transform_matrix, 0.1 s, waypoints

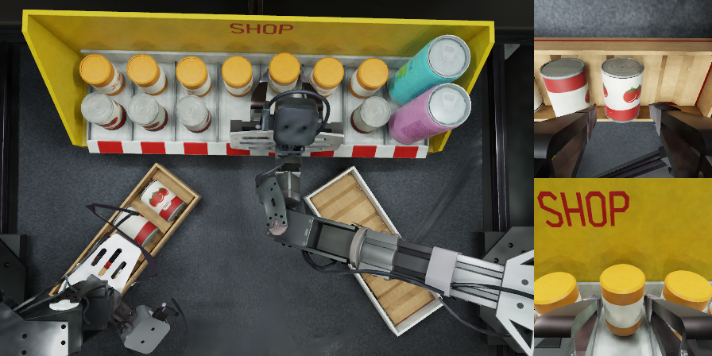R 322 -41 135, 96 -2 -28, -2 -100 0, 41. L 53 230 72, 15 20 -97, -79 62 1, 47. Camera 149 -2 708, 5 -3 -100, 0 -100 3
right matrix: 0.276 -0.022 0.961 0.322 -0.011 -1.000 -0.020 -0.041 0.961 -0.005 -0.276 0.135; gripper: 0.041
left matrix: -0.599 -0.785 0.155 0.053 -0.759 0.619 0.204 0.230 -0.256 0.005 -0.967 0.072; gripper: 0.047

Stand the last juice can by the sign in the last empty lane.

right matrix: 0.265 -0.028 0.964 0.321 -0.036 -0.999 -0.019 -0.039 0.964 -0.030 -0.266 0.145; gripper: 0.028
left matrix: -0.597 -0.786 0.157 0.053 -0.760 0.618 0.201 0.231 -0.255 0.001 -0.967 0.073; gripper: 0.046
